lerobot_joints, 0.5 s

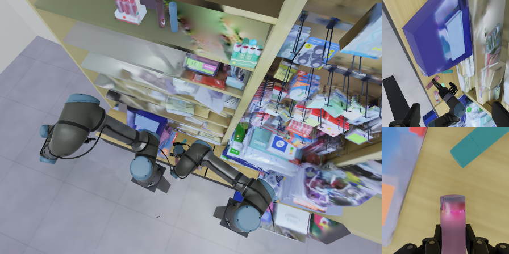R joints -15 -195 -63 -5 91 51, 288 278 22, 4 12 -99, 41 -91 -10, 31. L joints 16 -119 -109 -77 71 37, 100 740 586, 48 -42 -77, 81 -12 57, 88. Camera -68 -25 1875, 34 15 -93, 41 -91 0
{"right_j1.pos": -15.3, "right_j2.pos": -195.5, "right_j3.pos": -62.6, "right_j4.pos": -4.8, "right_j5.pos": 91.4, "right_j6.pos": 50.6, "right_grip.pos": 36, "left_j1.pos": 16.2, "left_j2.pos": -119.2, "left_j3.pos": -109.0, "left_j4.pos": -77.2, "left_j5.pos": 71.4, "left_j6.pos": 37.3, "left_grip.pos": 100}

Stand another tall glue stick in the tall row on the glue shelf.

{"right_j1.pos": -17.0, "right_j2.pos": -185.4, "right_j3.pos": -77.3, "right_j4.pos": 4.2, "right_j5.pos": 93.0, "right_j6.pos": 49.6, "right_grip.pos": 0, "left_j1.pos": 16.2, "left_j2.pos": -119.2, "left_j3.pos": -109.0, "left_j4.pos": -77.2, "left_j5.pos": 71.4, "left_j6.pos": 37.3, "left_grip.pos": 100}
